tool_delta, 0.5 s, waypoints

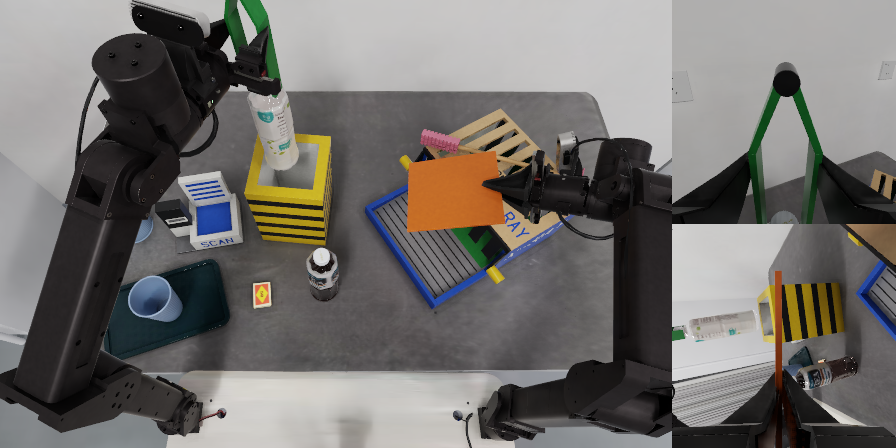R 251 573 343, -84 38 40, 33 93 -17, 4. L -111 354 433, 39 8 92, 92 -2 -39, 47. Camera 893, 0 90 43, 100 0 0

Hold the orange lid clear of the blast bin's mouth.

R500500500500500500496 L299511538499499501458
